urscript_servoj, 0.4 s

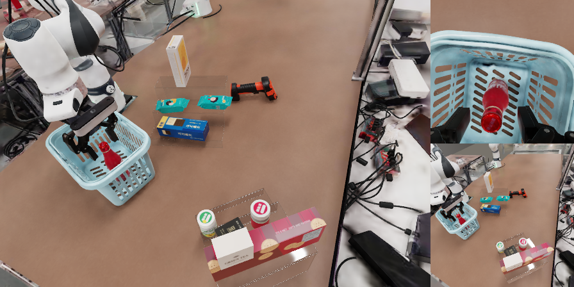R joints -8 -14 -36 -145 -10 134 -25, 322 -307 183, 1 0 -100, -17 -99 0, 59. Camera 885 -598 726, -35 57 -75, 91 41 -12
servoj([-0.1450, -0.2460, -0.6216, -2.5261, -0.1784, 2.3322, -0.4440])
rq_move(17)

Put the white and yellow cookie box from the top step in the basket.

servoj([-0.1412, -0.2381, -0.6216, -2.5188, -0.1784, 2.3303, -0.4441])
rq_move(0)
